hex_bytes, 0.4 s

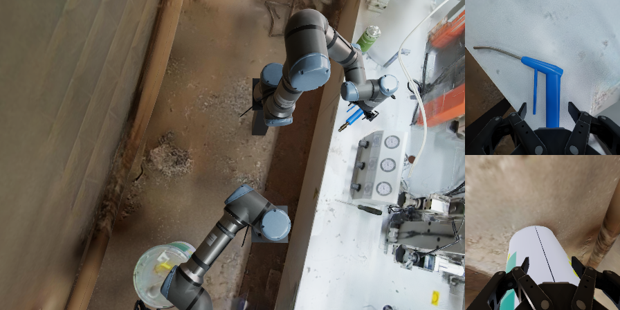R -434 1821 -432, 6 82 58, -84 -27 47, 88. L 579 1407 489, 0 100 0, 66 0 -75, 87. Camera 1435, 0 98 20, 100 0 0

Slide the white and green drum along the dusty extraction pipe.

7717A691D8077198100007F77945EE800800800000
